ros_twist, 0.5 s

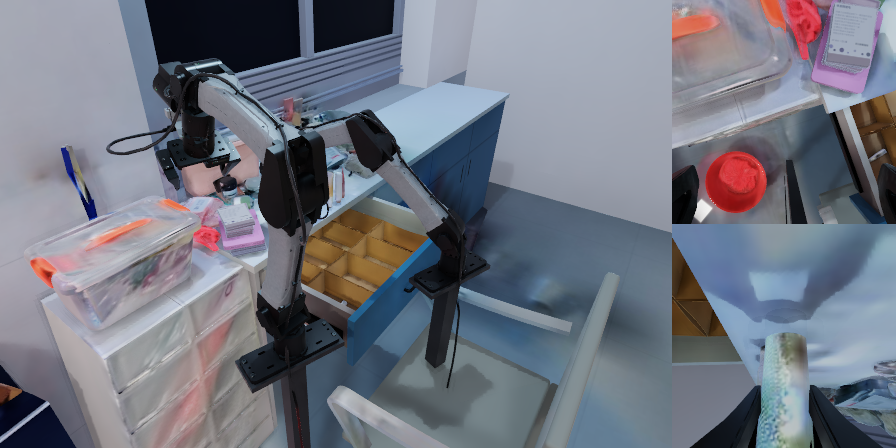R 453 -115 56, 25 -58 -77, 93 37 2, 27. L 271 276 308, 45 -1 -89, 1 -100 2, 98. Camera -552 489 702, 70 -47 -54, -56 -83 0

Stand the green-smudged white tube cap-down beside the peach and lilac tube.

right_twist: {linear: {x: 0.001, y: 0.000, z: -0.029}, angular: {x: 0.00, y: 0.00, z: -0.01}}
right_gripper: {position: 0.017}
left_twist: {linear: {x: 0.000, y: 0.000, z: 0.000}, angular: {x: 0.00, y: 0.00, z: 0.00}}
left_gripper: {position: 0.098}
